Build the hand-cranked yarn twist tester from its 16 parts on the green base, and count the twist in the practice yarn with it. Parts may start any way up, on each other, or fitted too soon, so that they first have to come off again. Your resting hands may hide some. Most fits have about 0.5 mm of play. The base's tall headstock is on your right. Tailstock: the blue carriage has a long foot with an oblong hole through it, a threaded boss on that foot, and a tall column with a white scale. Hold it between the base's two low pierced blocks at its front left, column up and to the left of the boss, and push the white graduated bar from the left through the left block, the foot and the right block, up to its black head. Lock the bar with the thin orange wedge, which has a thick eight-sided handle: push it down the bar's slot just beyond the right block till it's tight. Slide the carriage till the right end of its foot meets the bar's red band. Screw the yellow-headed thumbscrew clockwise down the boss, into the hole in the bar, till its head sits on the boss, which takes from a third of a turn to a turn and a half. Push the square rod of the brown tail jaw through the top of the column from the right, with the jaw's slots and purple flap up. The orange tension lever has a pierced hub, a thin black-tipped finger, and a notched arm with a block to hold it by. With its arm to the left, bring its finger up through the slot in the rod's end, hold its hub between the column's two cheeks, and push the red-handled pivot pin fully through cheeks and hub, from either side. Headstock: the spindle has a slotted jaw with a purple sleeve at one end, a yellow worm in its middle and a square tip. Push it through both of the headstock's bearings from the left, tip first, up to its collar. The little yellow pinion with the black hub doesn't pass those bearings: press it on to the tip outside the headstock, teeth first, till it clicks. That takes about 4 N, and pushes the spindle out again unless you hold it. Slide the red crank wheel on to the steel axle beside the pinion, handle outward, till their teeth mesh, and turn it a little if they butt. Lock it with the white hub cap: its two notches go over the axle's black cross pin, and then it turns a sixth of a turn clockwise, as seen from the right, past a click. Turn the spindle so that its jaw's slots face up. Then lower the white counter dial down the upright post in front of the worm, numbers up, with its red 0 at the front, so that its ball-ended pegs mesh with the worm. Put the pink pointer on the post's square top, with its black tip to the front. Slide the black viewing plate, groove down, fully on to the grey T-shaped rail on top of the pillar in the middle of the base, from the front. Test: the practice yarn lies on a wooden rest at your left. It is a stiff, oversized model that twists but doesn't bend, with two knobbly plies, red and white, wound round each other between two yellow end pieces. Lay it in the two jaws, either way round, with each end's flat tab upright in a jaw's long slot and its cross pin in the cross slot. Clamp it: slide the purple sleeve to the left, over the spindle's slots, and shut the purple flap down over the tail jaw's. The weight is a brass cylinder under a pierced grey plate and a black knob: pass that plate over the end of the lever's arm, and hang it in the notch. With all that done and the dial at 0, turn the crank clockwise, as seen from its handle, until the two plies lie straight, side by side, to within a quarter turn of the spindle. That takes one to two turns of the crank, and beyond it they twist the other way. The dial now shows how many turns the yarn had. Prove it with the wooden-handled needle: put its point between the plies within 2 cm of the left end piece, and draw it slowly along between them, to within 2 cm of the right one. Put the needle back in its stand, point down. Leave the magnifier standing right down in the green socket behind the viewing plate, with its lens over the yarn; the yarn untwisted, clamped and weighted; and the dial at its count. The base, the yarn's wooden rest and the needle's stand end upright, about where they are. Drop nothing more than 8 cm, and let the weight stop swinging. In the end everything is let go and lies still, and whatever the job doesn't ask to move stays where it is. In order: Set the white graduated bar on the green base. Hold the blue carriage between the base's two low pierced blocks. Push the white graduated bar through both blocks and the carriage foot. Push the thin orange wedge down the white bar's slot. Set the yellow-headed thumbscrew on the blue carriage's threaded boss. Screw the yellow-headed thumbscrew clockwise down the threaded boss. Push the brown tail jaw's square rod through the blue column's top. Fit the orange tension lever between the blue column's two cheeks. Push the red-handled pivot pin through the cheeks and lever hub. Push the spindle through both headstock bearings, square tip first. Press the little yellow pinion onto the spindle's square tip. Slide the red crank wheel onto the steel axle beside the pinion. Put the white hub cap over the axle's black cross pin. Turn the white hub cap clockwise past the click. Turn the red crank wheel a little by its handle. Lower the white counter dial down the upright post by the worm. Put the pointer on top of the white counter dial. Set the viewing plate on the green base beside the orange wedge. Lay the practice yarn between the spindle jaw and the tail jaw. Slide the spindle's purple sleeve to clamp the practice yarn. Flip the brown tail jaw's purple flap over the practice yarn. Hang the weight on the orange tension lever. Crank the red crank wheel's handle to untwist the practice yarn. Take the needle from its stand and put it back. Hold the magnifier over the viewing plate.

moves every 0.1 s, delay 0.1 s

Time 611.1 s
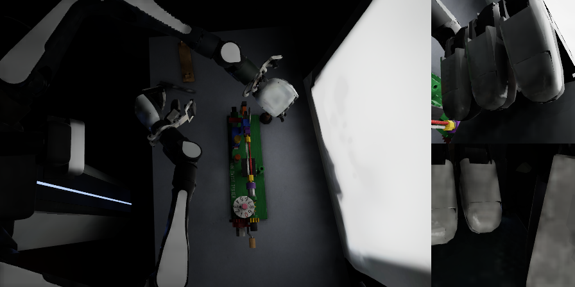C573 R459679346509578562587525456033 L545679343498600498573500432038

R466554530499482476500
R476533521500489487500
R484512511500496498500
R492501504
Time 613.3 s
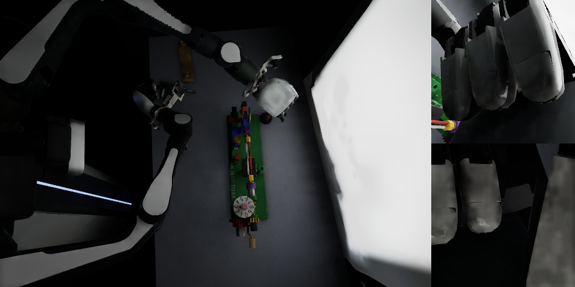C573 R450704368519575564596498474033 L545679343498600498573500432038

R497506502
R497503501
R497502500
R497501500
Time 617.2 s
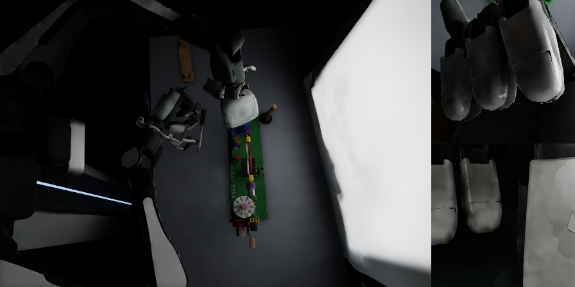C573 R482675328537589529481537409007 L501666333431571510546555430089

R509471454521523510497
R511474453522523510497
R511475453523522509497
R508485469513514504497
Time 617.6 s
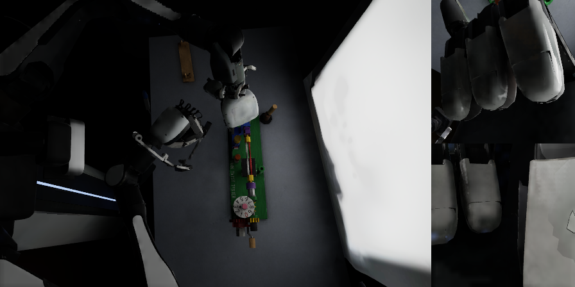C573 R485665312534583545449556435007 L501666333431571510546555430089

R505495485503506500497
R501500497
hold
hold
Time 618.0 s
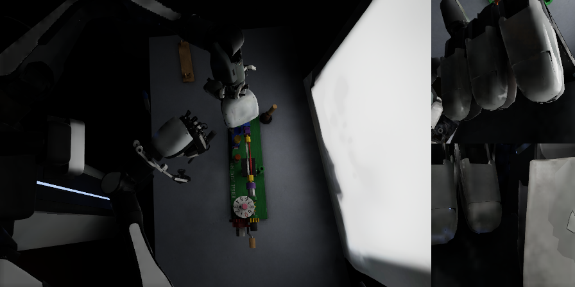C573 R487663306536580548442560444007 L502666333431571510546555430089

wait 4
L501500493490491504460
L501499486481483508460
L503499487477479510460
L504500492477478510471
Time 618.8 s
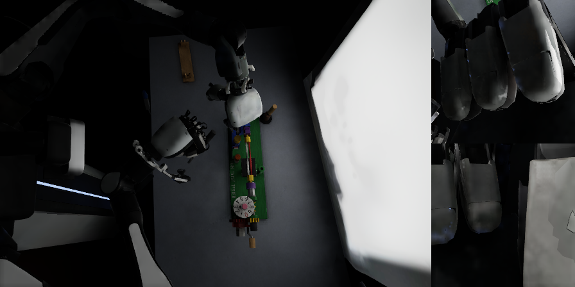C573 R487662306536580548442560444007 L502665329426566488552546428058

L504501495477477510483
L503501495477477511493
L501502494478478511500
L500503492478478511500
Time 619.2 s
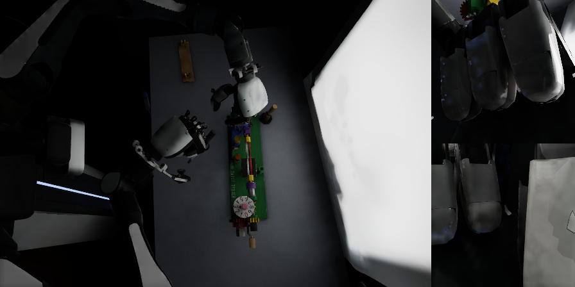C573 R487662306536580548442560444007 L503665324428544447568531433035

L492505486483482508500
L486507481488487506500
L480506478493494504500
L480506479498499502500
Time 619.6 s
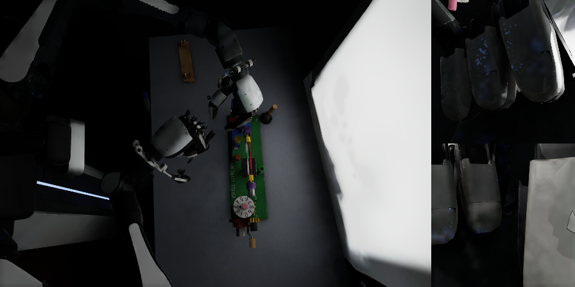C573 R487662306536580548442560444007 L501666319439524424579524444035

L483505483
L487504487
L492503493
L496501498
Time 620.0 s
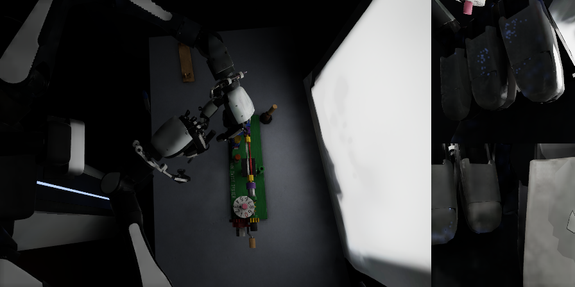C573 R487662306536580548442560444007 L495668312439522424579524443035

hold
hold
hold
L499500500500500500466
L499500500500500500466
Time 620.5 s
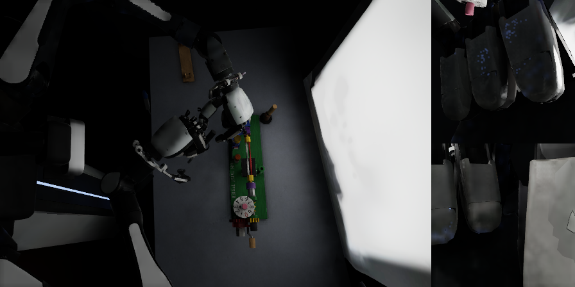C573 R487662306536580548442560444007 L495668312439522424579524443029

L500500500500500500481
L500500500500500501489
L500500500500500500489
L499500499500500500489
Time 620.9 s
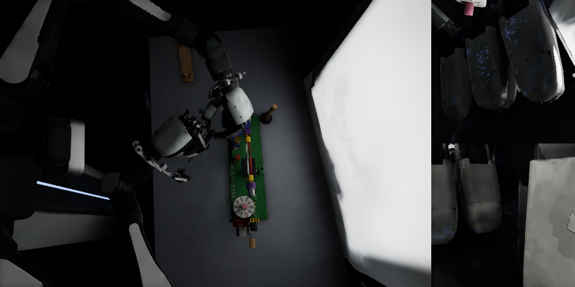C573 R486662306536580548443560444007 L495668312439523424579524444015

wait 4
R500500500500500500528
R500500500500500500528
R500500500500500500520
R500500500500500500514
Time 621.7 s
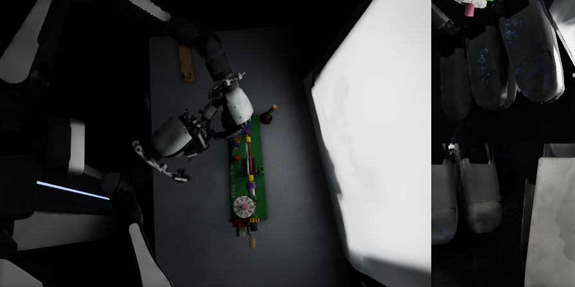C573 R486662306536580548443560444018 L495669312439523424579525444015

R500500500500500500509
R500500500500500500507
R500500500500500500505
R500500500500500500505
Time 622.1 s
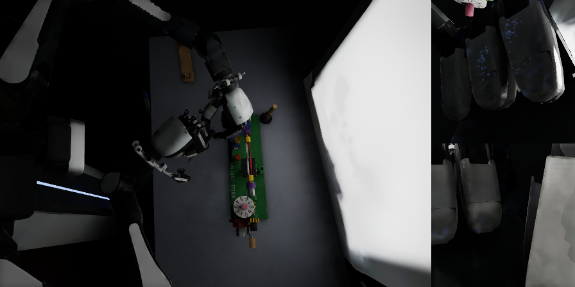C573 R486662306536580548443560444025 L495669312439523424579525444015

R499500500500500500505
R500500500500500500505
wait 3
R496491495
R491482489
R490475486
R491472486
R495481491
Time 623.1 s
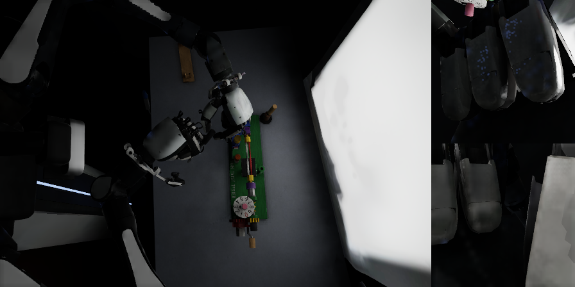C573 R483657303535581547443559443026 L495669312439523424579525444015

R499491496
R501498498
R501499498
hold
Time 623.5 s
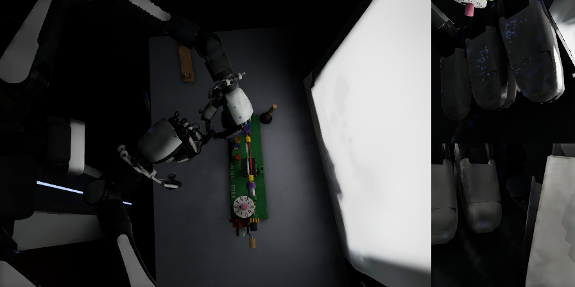C573 R482654301536580548443560444026 L495669312439523424579525444015

hold
hold
hold
R515496486491500493540
R530493472481501486540
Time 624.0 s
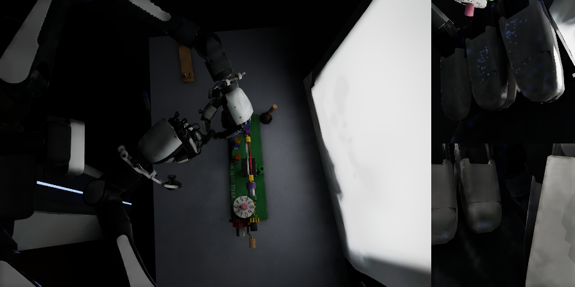C573 R483653300537580546444559442030 L495669312439523424579525444015

R537491466477503482540
R536492467477503481540
R531494471477503482534
R529496473476503483524
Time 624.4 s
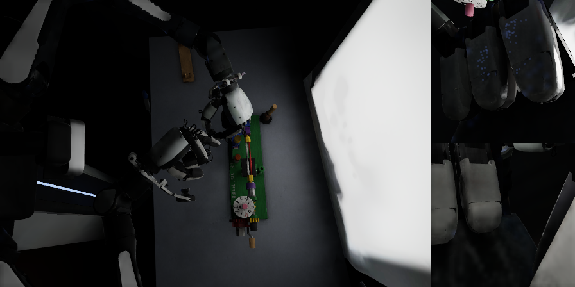C573 R494650290557579521457551425073 L495668312439523424579525444015

R528496474476503483514 L508480515504502494490
R527497475476502483509 L516461530508504488490
R527498474476502483506 L528445520511506480490
R527499473476503482505 L535442504514506476490
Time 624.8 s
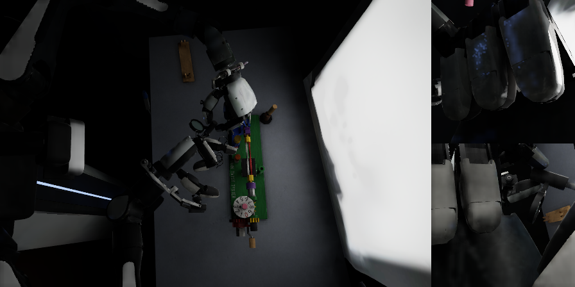C573 R503647281577564495467533412088 L498659318438534429579522442015

R529499471476503482500 L538447479516509474490
R530500469476503483500 L538453462516511474490
R535498463475503483500 L541471450516512475490
R540497458475504483500 L543486446516511476490
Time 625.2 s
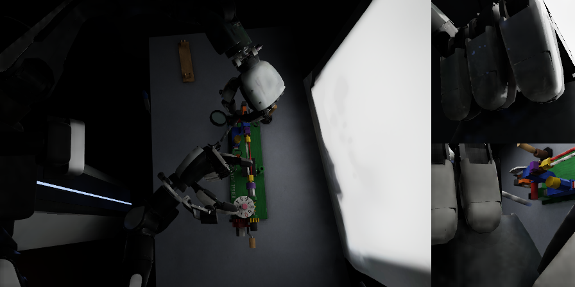C573 R513645272590537478472512405089 L513641313450567444579508439015

R529499468484504490500 L541511450513509481490
R515502481494504497500 L539529457511507485490
R505501494 L527535472507504492490
L518531483503502497490
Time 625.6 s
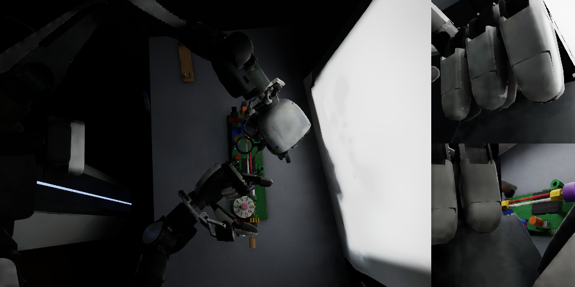C573 R523644262592522469468499405089 L528646296464585462573501432015

L514528490
L513528493
L509528496
L505527496
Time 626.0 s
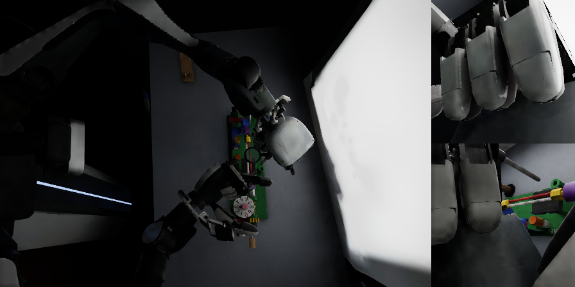C573 R522644263593522469468499405089 L534657293465586463573500431015

L503516497
L502506498
L502499498
L502498498
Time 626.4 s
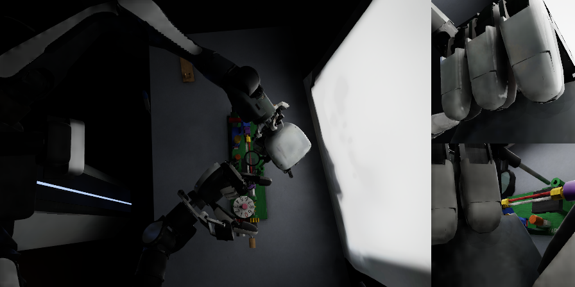C573 R522644263593522469469499405089 L535663293464586463573501432015

L501499498
L501499498
hold
hold
hold
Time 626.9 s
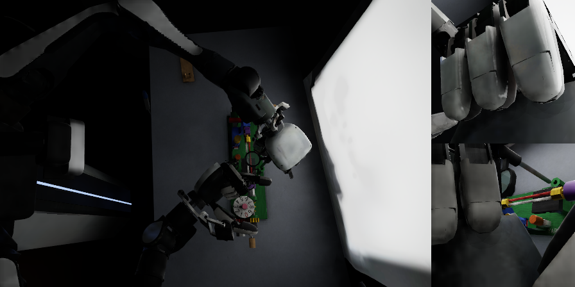C573 R522644263593522469469499405089 L535663293465586463573501431015

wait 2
L501502500
L501505500499499500490
L501507500
L500509501
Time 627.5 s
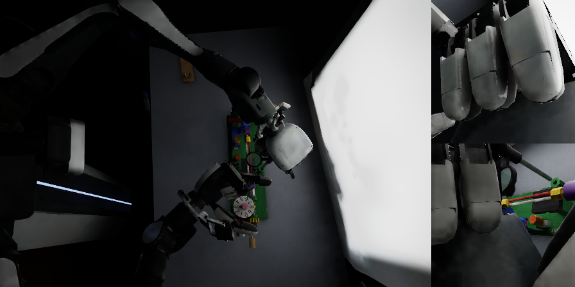C573 R522644263593522469469499405089 L536663292466586463573499432015

L500506501
L500503500
hold
hold
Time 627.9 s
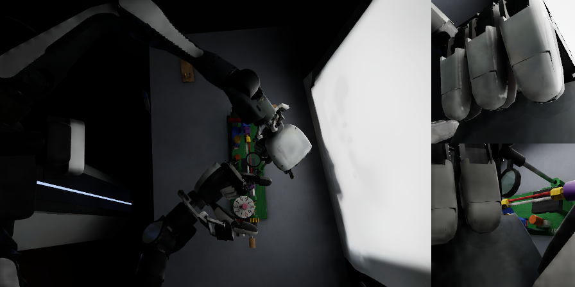C573 R522644263593522469469499405089 L536665293465586462573500432015

hold
L499501500499499500490
L499502499498499501490
hold
hold
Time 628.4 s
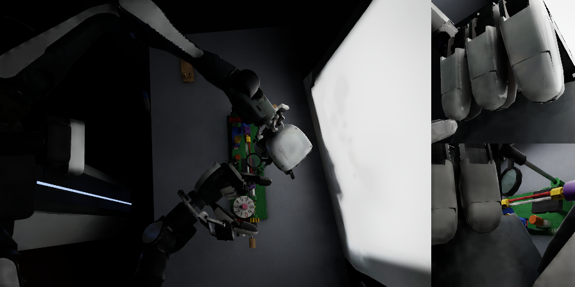C573 R522644263593522469469499405089 L536665292465585461574499432015

hold
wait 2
L501501502
L501503503
L501503502
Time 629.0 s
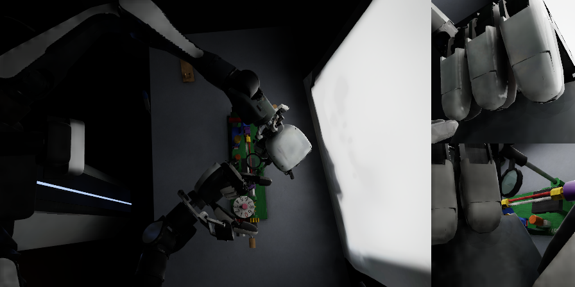C573 R522644263593522469469499405089 L536666292465585461573499432015

L500502501
hold
hold
hold
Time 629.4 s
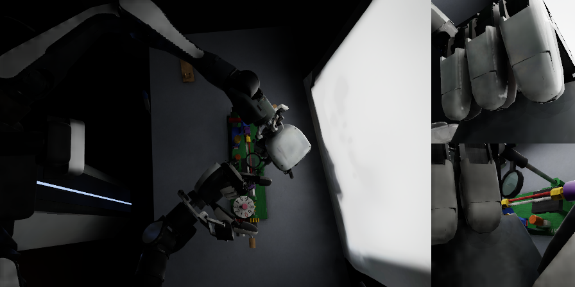C573 R522644263593522469469499405089 L536667293465585461574499432015

hold
L501500500
L502500500
L502501501
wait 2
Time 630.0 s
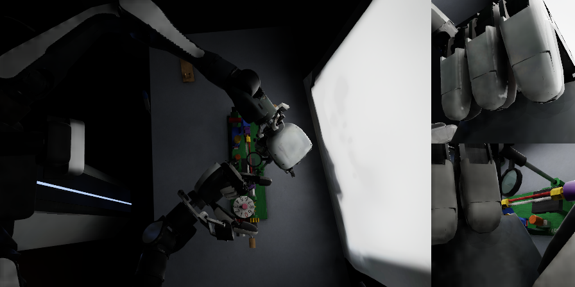C573 R522644263593522469469499405089 L537666293465585461574499433015

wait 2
L499500498
L498500497
L498500497
L499500498
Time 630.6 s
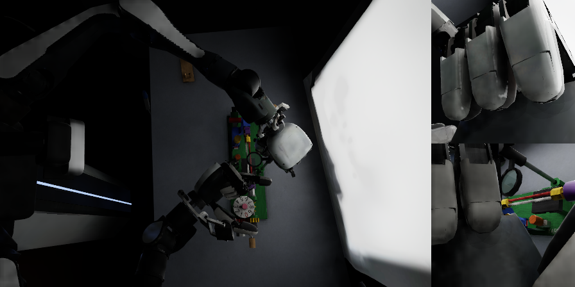C573 R522644263593522469469499405089 L537667293465585461574499433015

hold
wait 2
L500502499
L500505499
L499507500
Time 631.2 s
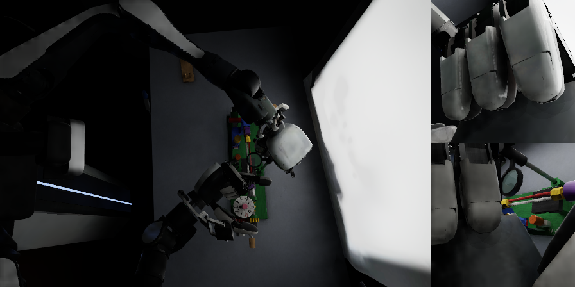C573 R522644263593522469469499405089 L537667293466585460574499433015

L499508500
L500500500
L500500500500500500490
hold
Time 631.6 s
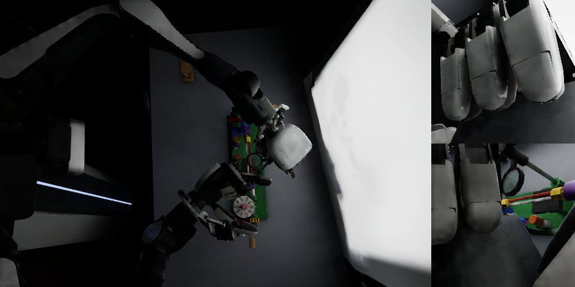C573 R522644263593522469469499405089 L537667293466585460574498433015

hold
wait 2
L500502500
L499504499501499501490
L499506499
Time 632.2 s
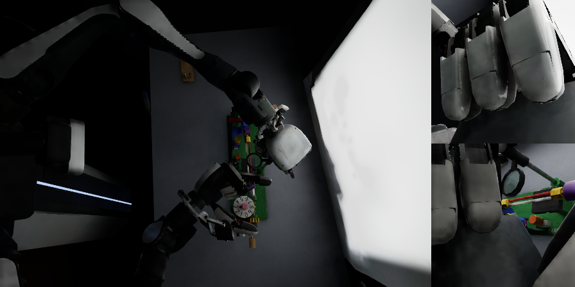C573 R522644263593522469469499405089 L537668293466585460574498433015

L500507499
L500507499
L499507499
L499507499
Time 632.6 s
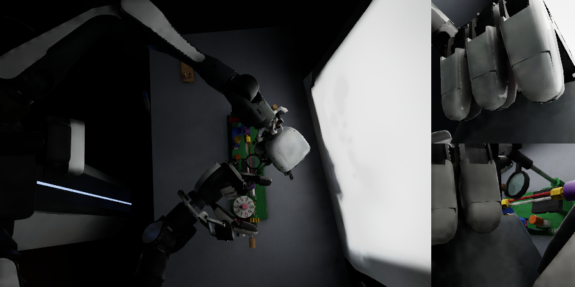C573 R522644263593522469469499405089 L536670292466585461574499433015

L499507499
L499507499
L500500500
hold
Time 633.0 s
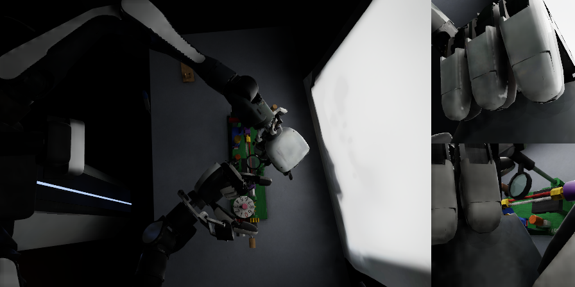C573 R522644263593522469469499405089 L537671292466585460574499433015

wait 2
L499501500
L497502500
L498504501
L500504502
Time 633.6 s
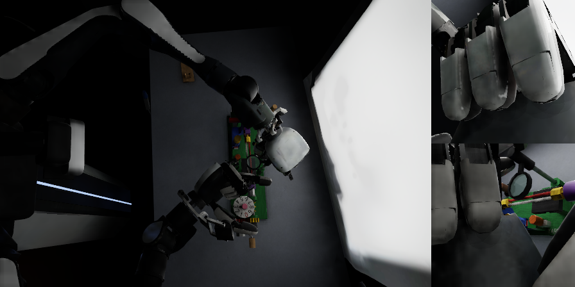C573 R522644263593522469469499405089 L537671292466585461574499433015

L501504501
L501504501
L501504500
L501503498
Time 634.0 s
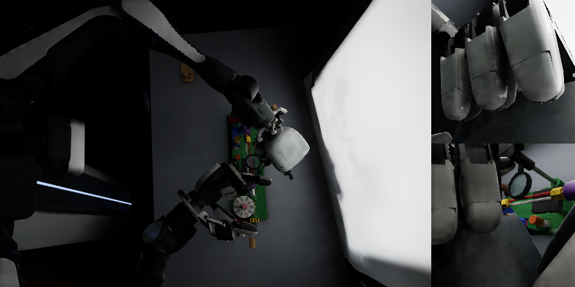C573 R522644263593522469469499405089 L537671292465585460574499433015

L501503497
L500503497
L498502497
L497502497
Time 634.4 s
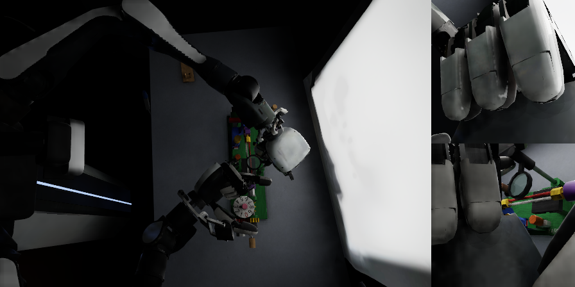C573 R522644263593522469469499405089 L537671292465585460575499433015

L497502498
L497502500
L498502502
L498503503
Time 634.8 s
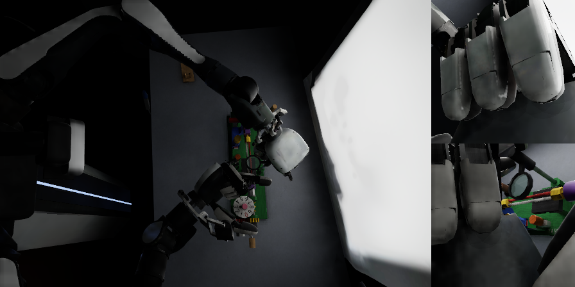C573 R522644263593522469469499405089 L536671292466585461574499433015

L500503502
L501503500
L500502500
L500502500
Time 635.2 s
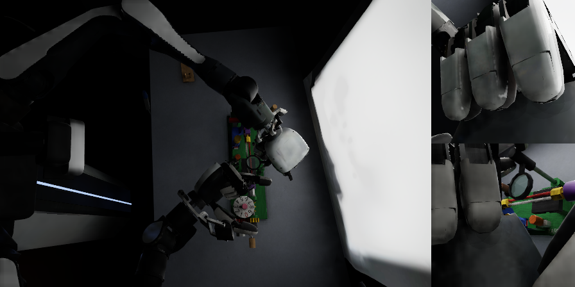C573 R522644263593522469469499405089 L536671292466585460574499433015

L500502500
L499502500
L500500500
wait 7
L499502500
L499505499
L499507499
L500500500
hold
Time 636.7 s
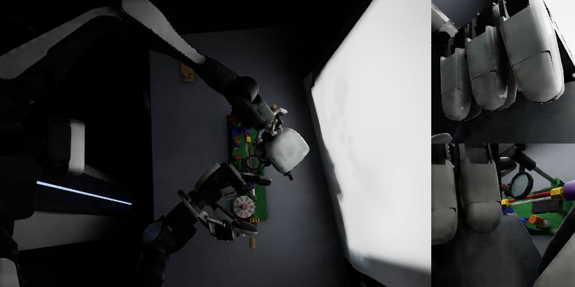C573 R522644263593522469469499405089 L537671292465585460574499433015

hold
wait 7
L500502500
hold
hold
